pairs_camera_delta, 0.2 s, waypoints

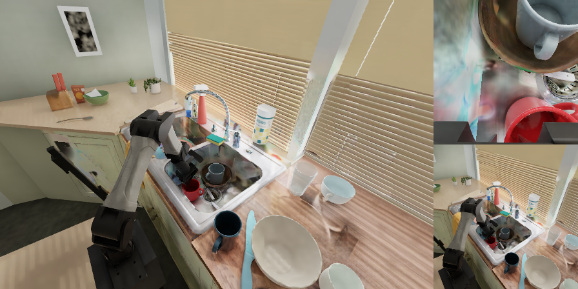R -169 211 946, 24 61 75, 70 43 -57, 28. Camera 611, 5 -80 -59

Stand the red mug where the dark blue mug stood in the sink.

position x=+3 y=-5 z=+4 rotation rx=+1.2 ry=-0.1 rz=+0.2 grip=+1
